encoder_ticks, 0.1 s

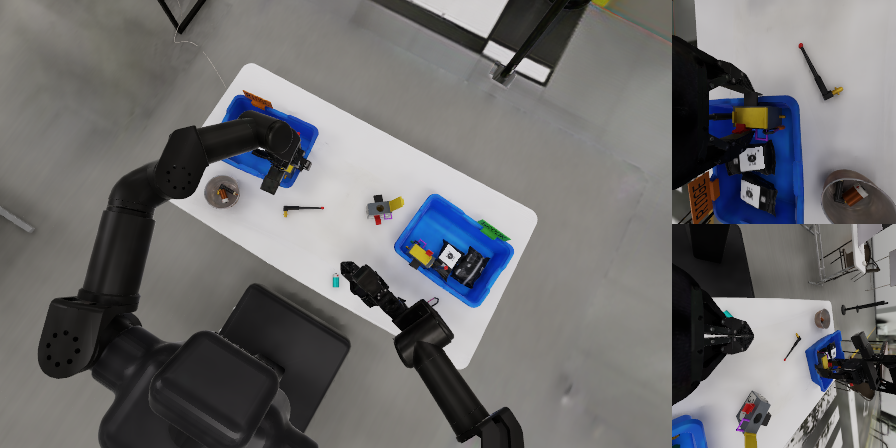R joints 111 -113 -79 -120 -50 17 16, 349 -75 121, 15 69 -70, 98 -22 0, 0. L joints -98 21 -138 -54 -24 -38 -33, 563 247 82, 18 12 -98, -10 99 10, 71. Camera 292 -82 1152, 15 9 -98, 52 -85 0
3307,757,1154,683,1481,2244,2231,0,929,2289,483,1428,1776,1620,1667,71

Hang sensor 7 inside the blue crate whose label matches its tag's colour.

3307,757,1154,683,1481,2244,2231,0,933,2286,481,1436,1775,1618,1669,29
